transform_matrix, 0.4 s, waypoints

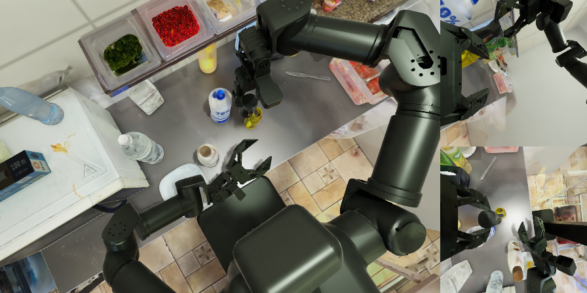R 424 -195 270, -18 2 -98, 14 99 0, 51. L 271 -188 182, 20 -98 6, -88 -20 -43, 84. Camera 238 29 1006, 14 -8 -99, -51 -86 0
right matrix: -0.975 0.136 -0.176 0.424 0.134 0.991 0.021 -0.195 0.177 -0.003 -0.984 0.270; gripper: 0.051
left matrix: -0.431 -0.881 0.195 0.271 -0.029 -0.202 -0.979 -0.188 0.902 -0.427 0.062 0.182; gripper: 0.084

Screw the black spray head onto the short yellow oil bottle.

right matrix: -0.977 0.123 -0.173 0.428 0.122 0.992 0.017 -0.195 0.173 -0.004 -0.985 0.271; gripper: 0.039
left matrix: 0.037 -0.672 0.739 0.352 -0.117 -0.738 -0.665 -0.201 0.992 -0.062 -0.106 0.106; gripper: 0.085
